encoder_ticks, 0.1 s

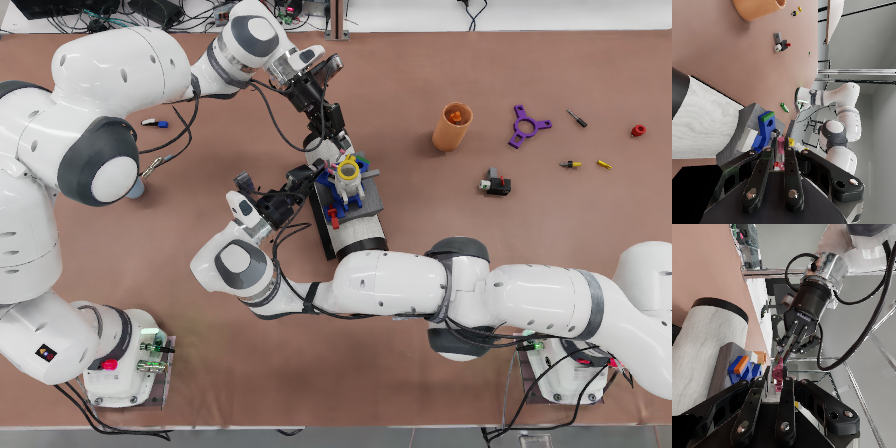R joints 82 82 -3 -25 -75 56 23, 350 51 241, 72 -69 0, 0 0 100, 19. L joints -36 35 3 -88 -60 94 28, 406 -1 246, -64 -60 -48, -24 -44 87, 11. Camera -87 14 1038, 35 0 -94, -1 -100 0
2986,2979,2016,1763,1199,2690,2312,19,1641,2448,2078,1044,1364,3120,2366,11

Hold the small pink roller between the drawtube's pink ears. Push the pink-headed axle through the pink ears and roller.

2978,2836,2055,1521,1209,2730,2421,0,1641,2448,2078,1044,1364,3120,2366,0
